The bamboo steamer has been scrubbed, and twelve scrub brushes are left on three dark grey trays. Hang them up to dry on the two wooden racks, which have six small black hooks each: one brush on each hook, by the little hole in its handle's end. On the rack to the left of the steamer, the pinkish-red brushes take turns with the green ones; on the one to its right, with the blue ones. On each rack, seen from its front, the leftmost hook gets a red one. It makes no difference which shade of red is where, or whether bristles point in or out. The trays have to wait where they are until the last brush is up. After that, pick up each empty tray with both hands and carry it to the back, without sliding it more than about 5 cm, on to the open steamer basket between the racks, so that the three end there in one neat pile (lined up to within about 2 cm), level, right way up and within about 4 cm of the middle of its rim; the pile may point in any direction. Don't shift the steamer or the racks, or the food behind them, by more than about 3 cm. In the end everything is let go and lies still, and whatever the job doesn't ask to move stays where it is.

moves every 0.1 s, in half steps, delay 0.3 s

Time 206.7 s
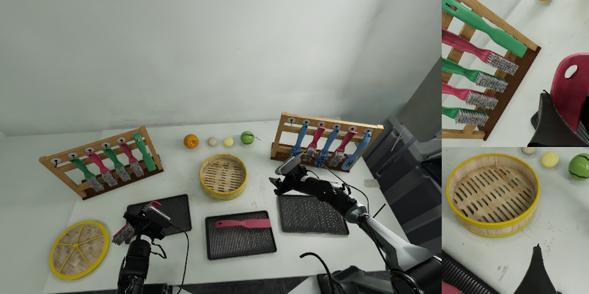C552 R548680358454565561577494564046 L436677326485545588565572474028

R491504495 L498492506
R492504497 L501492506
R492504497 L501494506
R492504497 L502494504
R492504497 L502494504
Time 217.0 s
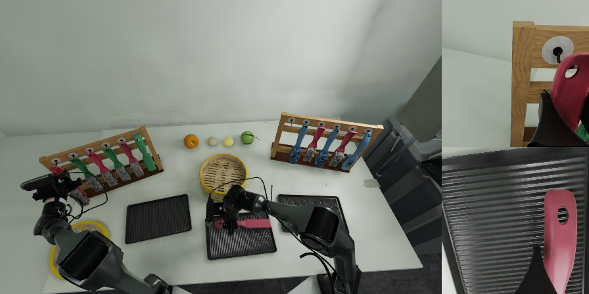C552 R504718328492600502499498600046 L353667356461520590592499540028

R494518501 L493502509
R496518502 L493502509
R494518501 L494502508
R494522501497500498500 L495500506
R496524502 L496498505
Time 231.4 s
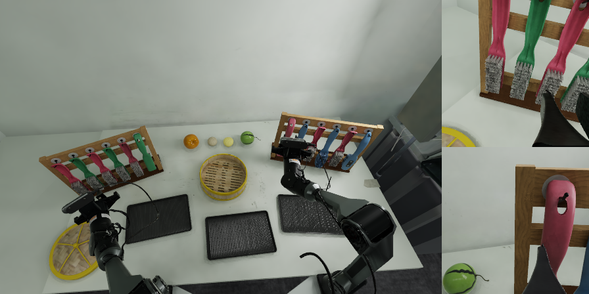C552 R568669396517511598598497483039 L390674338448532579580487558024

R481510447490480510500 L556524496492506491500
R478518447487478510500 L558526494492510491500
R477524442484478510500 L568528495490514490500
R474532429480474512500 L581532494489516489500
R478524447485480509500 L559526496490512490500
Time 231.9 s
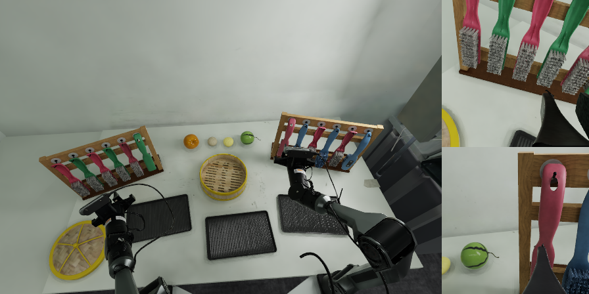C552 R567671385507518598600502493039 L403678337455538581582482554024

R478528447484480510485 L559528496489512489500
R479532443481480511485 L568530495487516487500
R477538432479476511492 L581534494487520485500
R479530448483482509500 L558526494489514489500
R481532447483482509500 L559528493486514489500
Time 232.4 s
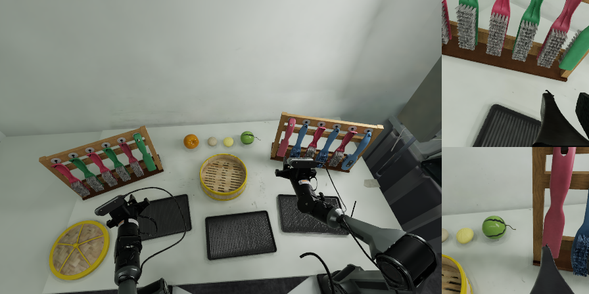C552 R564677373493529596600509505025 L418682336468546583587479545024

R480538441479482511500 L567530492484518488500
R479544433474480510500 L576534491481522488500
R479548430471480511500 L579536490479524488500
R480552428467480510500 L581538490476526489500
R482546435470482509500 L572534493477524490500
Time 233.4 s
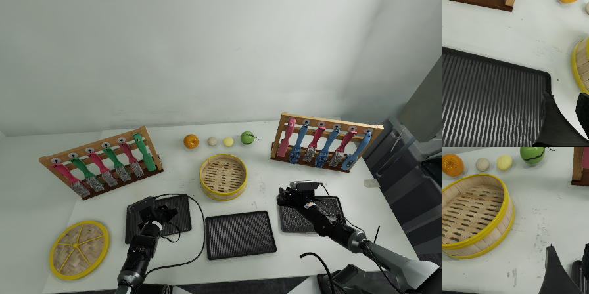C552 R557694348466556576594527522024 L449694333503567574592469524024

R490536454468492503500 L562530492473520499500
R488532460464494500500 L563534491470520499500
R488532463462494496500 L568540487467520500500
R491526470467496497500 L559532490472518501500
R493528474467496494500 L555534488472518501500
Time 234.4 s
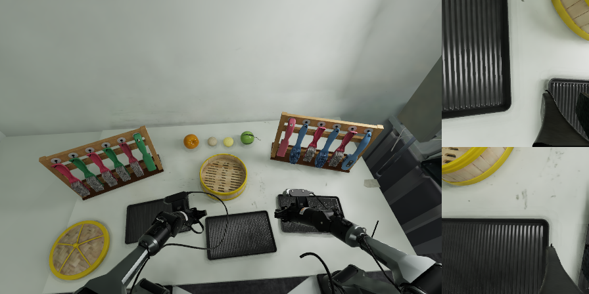C552 R554708333463584540593533516024 L474708329521589540595472513024

R498506493482500496500 L520526488483508505500
R498506493485500496500 L517522488485508503500
R498506493485500496500 L515518491486506505500
R499504494487500495500 L515516491488508503500
R498504493488500496500 L513516490489506504500
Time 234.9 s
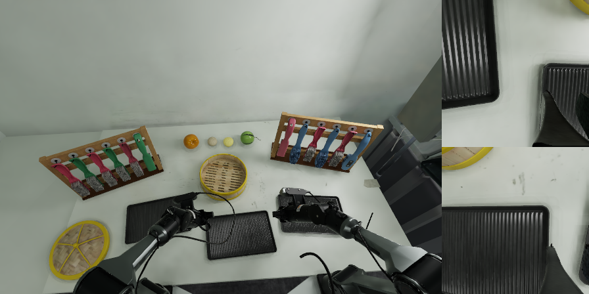C552 R553710332466589531594532512024 L478712327521593530596474513024

R498504493488500496500 L513518490489506504500
R498504493490498497500 L509514492489506504500
R497502495491498498500 L507510495492506504500
R498502496493498499500 L504506495495504503500
R498500496 L502504497498504503500
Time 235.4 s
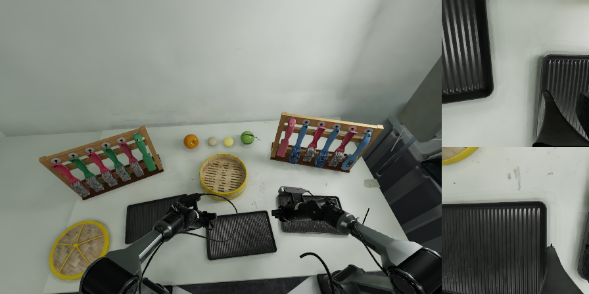C552 R554711332469591526595530510024 L480715326521595524596476512024

R498500496 L502504497
R498500496 L500504497
hold
hold
hold
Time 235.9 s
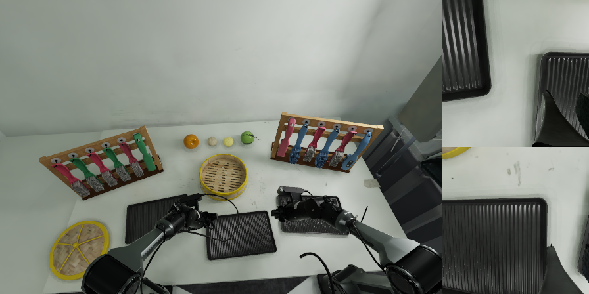C552 R553711331469592523595529510024 L481715326521595522596476512024

hold
hold
R493516487 L495510481501504493500
R488532476 L491518465501504488500
R488532476 L490516467501504488500
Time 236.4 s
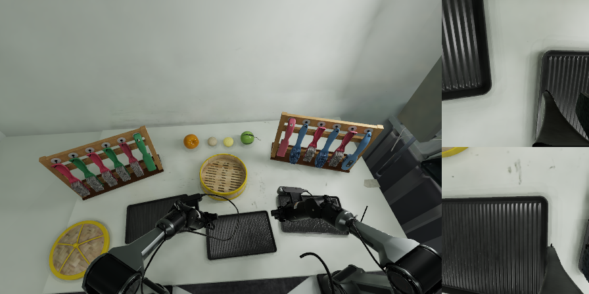C552 R553711331469592522595530510024 L481715326521595521596476512024

R489534481502504501500 L496516479503500487500
R490532487 L499514489504500485500
R492532491 L499516492505498487500
R493528492 L499512494504498488500
R493522492 L498510496505498491500
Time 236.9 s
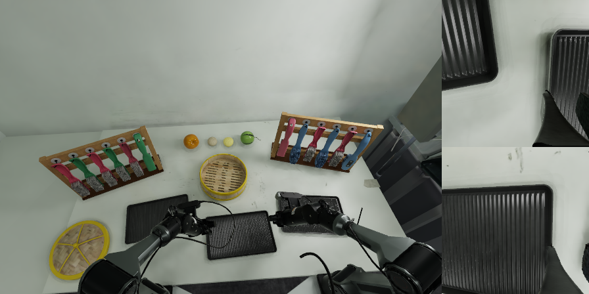C552 R552716327469592522595529510024 L480719319527594519595471507024

R495516493 L498506499503498492500
R495516496 L499510502504496495500
R494518501 L502512504
R493520502 L501516506
R496516499 L500516503
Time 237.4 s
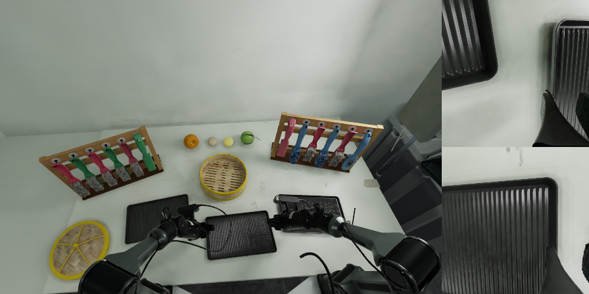C552 R550720326469592523595530508024 L480721318533592520594465505024

R498510499 L500510500
R500506497 L498506499
R500506497 L498504499
R501504496 L498504499
R501504496 L498504499
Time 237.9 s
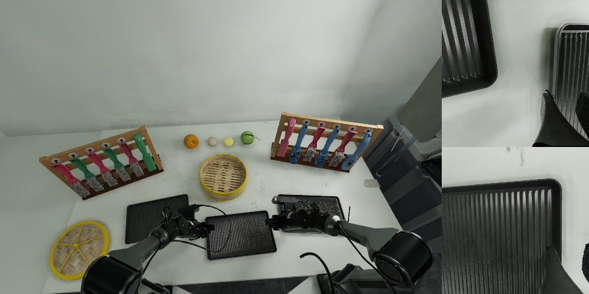C552 R549722327469592523595530508024 L481723319533592521593465506024

R501504496
hold
hold
hold
hold
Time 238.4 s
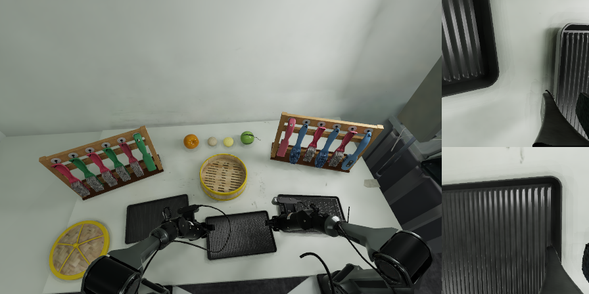C552 R549723326469592523595530509024 L481724319533592522593464507024

R492504507 L504508501
R483510512 L510518503
R479518514 L513524505
R479518517 L514522508
R483518515 L511520509
R487518513 L509520507
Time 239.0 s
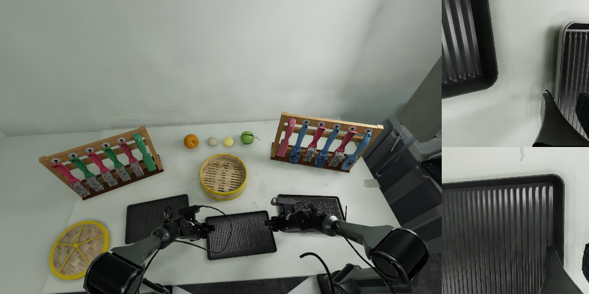C552 R548725327470593522595529509024 L482726319533592521593465507024

R489516511 L507518508
R490514510 L505520507
R495514506 L500514503
R500518503 L494512498
R506516499497502498487 L491518495495500503487
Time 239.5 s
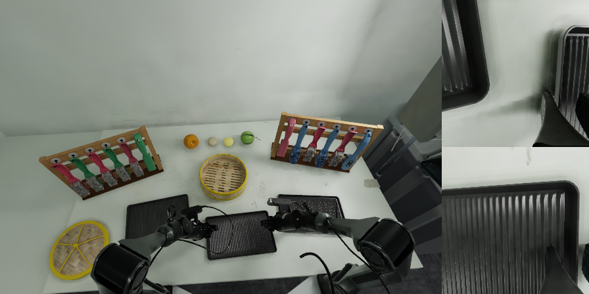C552 R546729329468592524595530509024 L484728321535591524593463507023

R511518496495502496487 L490518497495500503487
R510516490495500496482 L491512493495500503483
R504516488495498496487 L496510492496502502488
R497514488494496498500 L503506492496504502500
R497514488494498498500 L503506492496506502500
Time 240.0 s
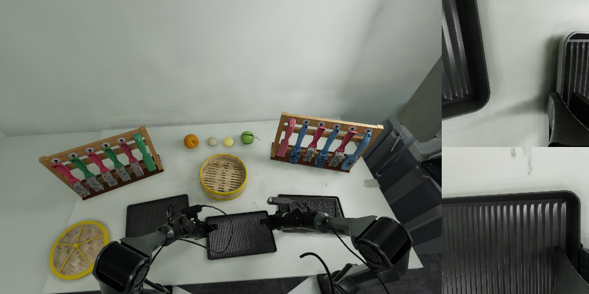C552 R547729330468591526595530508004 L482729322534591524593464509003

R497514488494498498500 L503506492496506502500
R497512488494498498497 L505506491496506502497
R498510486494498498497 L503504490496506502497
R498508486494498498497 L502504491497506500497
R500500500500500500497 L500500500500500500497
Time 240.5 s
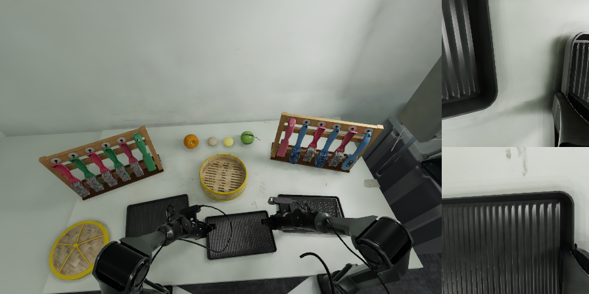C552 R547729330468591526595531509004 L482729322533591524593464510003

hold
hold
hold
hold
hold
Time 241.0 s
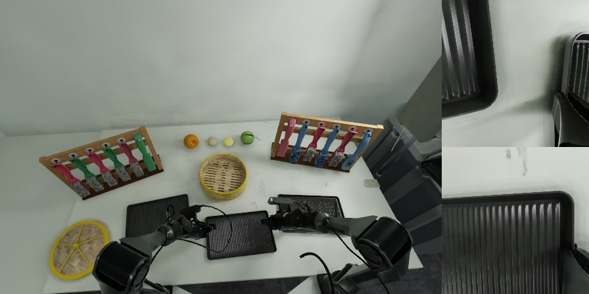C552 R547729330468591527595530509004 L482729322533591524593464510003

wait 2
R500494497 L501494498
R501488496 L501486496
R500470497 L501468496
R500452500 L500452500
R497424520 L497424520
R493404535 L493404535
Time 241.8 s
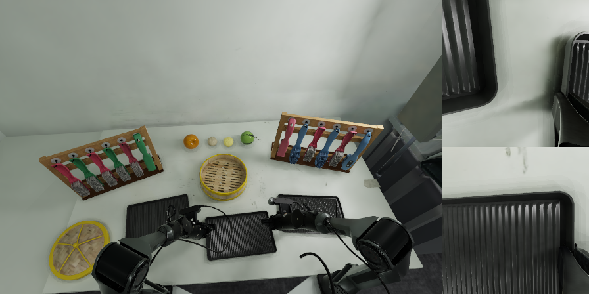C552 R547728329469591526595530508003 L482728321533592523593464510003

R487398556 L487400559
R485402572 L483404570
R482420578 L481422576
R482438578 L481438576
R487456566 L485454565
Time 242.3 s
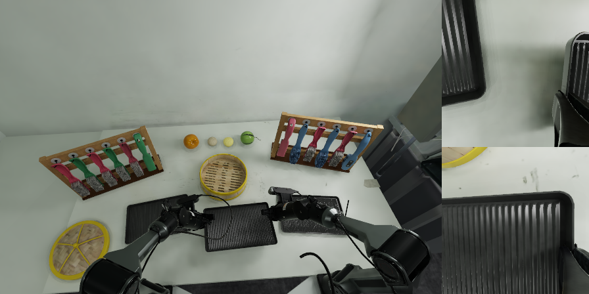C552 R545712337469591526595530508003 L481712329533592523593464510003

R487462566 L484462566
R485464572 L485464572
R485466567 L485468567
R485470572 L483470570
R484472576 L482472575
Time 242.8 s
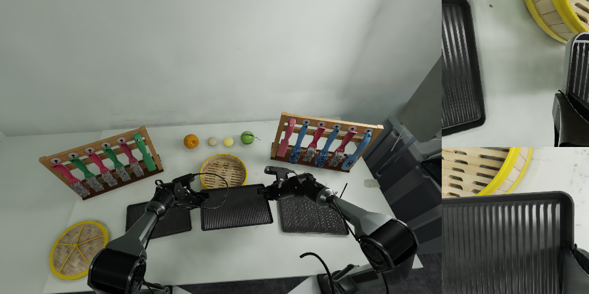C552 R541703352469591526595530508003 L477703344533592523593464510003

R483474570 L483474570
R483478573 L483478573
R484480576 L482480578
R486482570 L485482572
R485486572 L483486573
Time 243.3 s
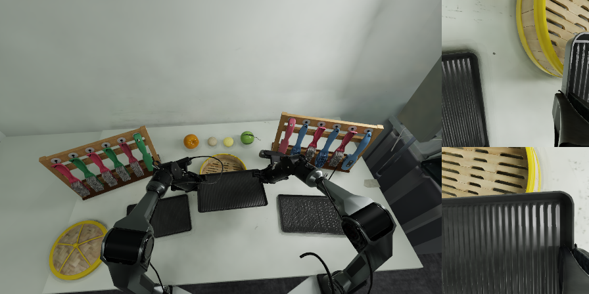C552 R538700367469592525595530508003 L474699359533592522593464510003

R484488576 L481488576
R485490572 L483490570
R486496563 L485496562
R489500553 L488500554
R491502547 L489502547
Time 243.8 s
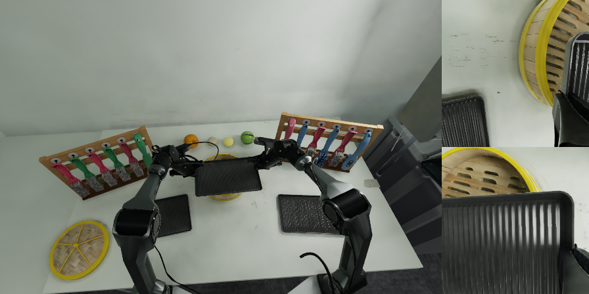C552 R534700383469592525595530507003 L470699375533592522593464510003

R492500539 L491500541
R494496533 L493496532
R498490522 L496492522
R499492514 L496494515
R500496510 L497496510
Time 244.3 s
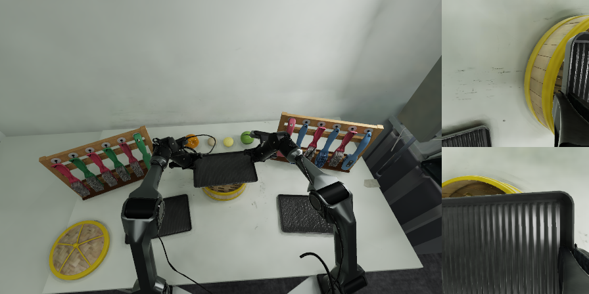C552 R532703393469592524595530507003 L468703385533592522593464511003

R500498510 L497498510
R500500510 L499500512
R500500513 L497500513
R500498516 L496498515
R500492513 L497492513506502499497
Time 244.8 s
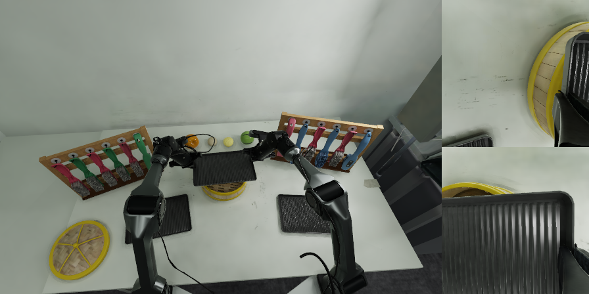C552 R531706394469592523595530507003 L467705386533592520593464511003

R501486511506502499497 L499486512506502499497
R503482510506500499497 L498482509506502499497
R501482508 L499482507506502499497
R501482508 L499482507
R502484507 L499484507
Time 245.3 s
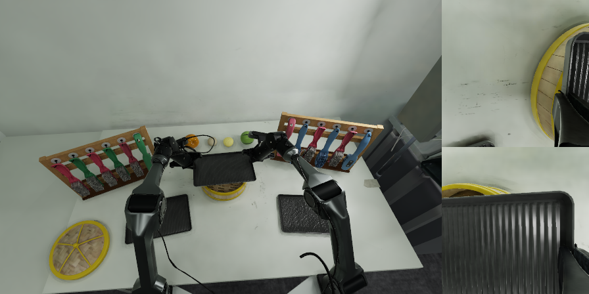C552 R531708395469592523595530507003 L467707387533592520593464511003

R502486504 L499486504
R502492501 L499490502
R502492501 L500492500
R502494501 L500494500
R503496500 L500494500
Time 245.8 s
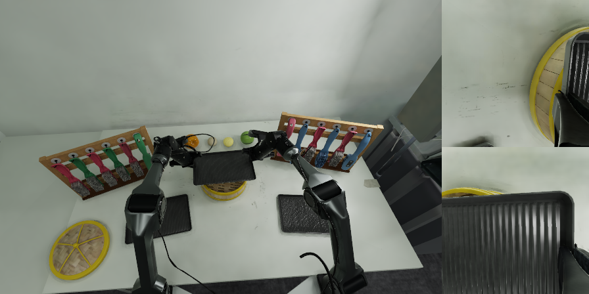C552 R531707396469592525595530507003 L467706388533592521593464510003

L498496499
hold
hold
hold
hold
hold
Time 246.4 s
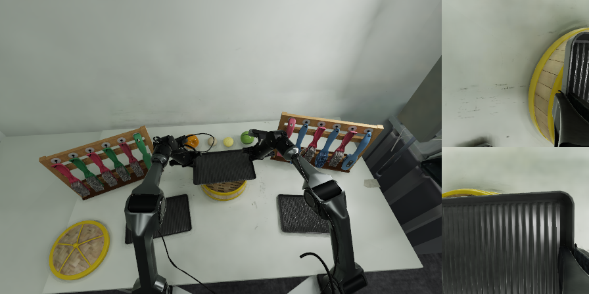C552 R531706396469592525595530507003 L467705388534592522593464510003

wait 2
R500508497 L500506497
R497512495 L499510494
R495516493499500502497 L501512493498500499497
R494516495 L500512497
R493516499 L498512499
R492518501 L498514499
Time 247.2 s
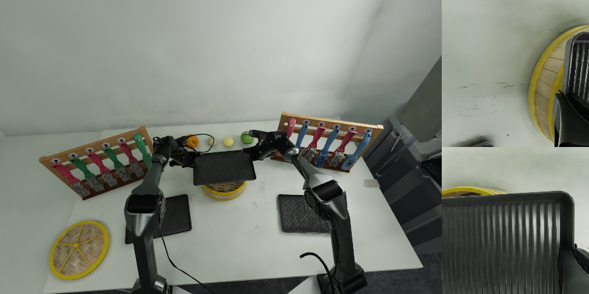C552 R531707395469592524595530507003 L467706387534592521593463510003

R493514502 L500510500
R495514503 L502512501
R495516503 L502514501
R495516503 L502514501
R495518503 L502516501
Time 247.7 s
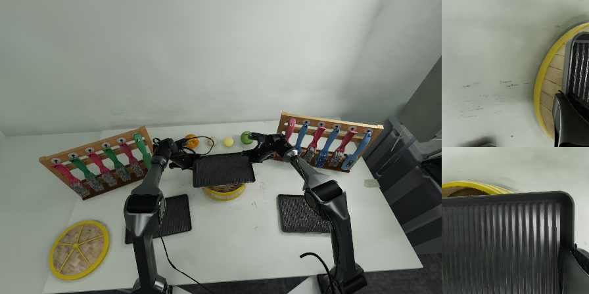C552 R531709394469592524595530507003 L466709387534592521593463509003

R495520503 L502518501
R495518503 L502516501
R498520503 L503518502
R498524503 L503522502
R496522502 L502520501
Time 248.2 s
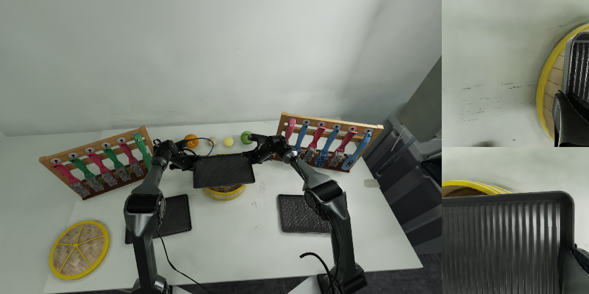C552 R531711394469592525595530507003 L466711386534591521593463509003

R496524502 L502522501
R498528503 L503526500
R499526502 L503524500
R498532499 L504530498
R498538499 L502536497
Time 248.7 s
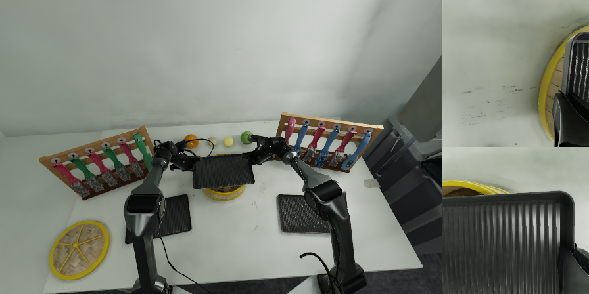C552 R531712395469591526595530508003 L466712387534591523593463509003

R500500500500500500497 L500500500500500500497
R500500500
R498504499 L500504500
R500504500 L500504500
R500504500500500500516 L500504500500500500517
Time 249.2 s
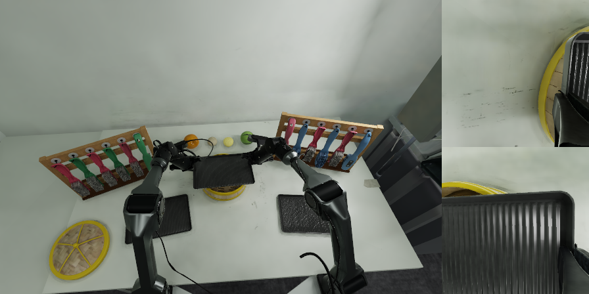C552 R531713395468591526595531508003 L466712387535591523592463508003

R498504499500500500516 L499504502500500500517
R498504499500500500511 L500504500500498500511
L500504500498494499500
L500504500498494499500
L500504500
hold
R501492496 L498494496
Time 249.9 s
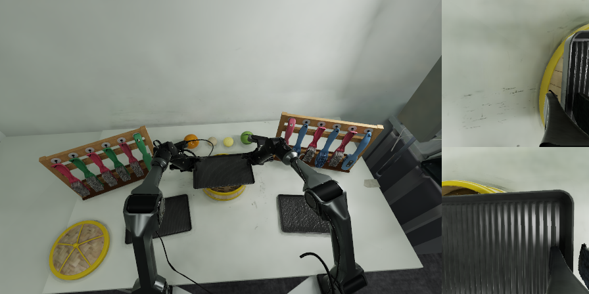C552 R531713395469591526595530508018 L466712387535591523593463506018

R504486488 L495486491
R513466474 L488466476
R517450465 L481452465
R502450458 L482456442499504502500
R486458456 L482470425499510502500
